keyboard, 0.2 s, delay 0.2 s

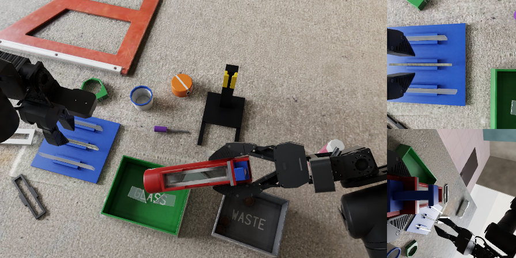R 47 584 166, -92 38 -1, -16 -36 92, 52. L -320 679 294, -10 99 3, -25 0 -97, 28. Camera 761, 0 91 41, 100 0 0

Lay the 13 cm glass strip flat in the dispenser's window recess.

R> a4 f1 w4 i1 q1 l7 x14
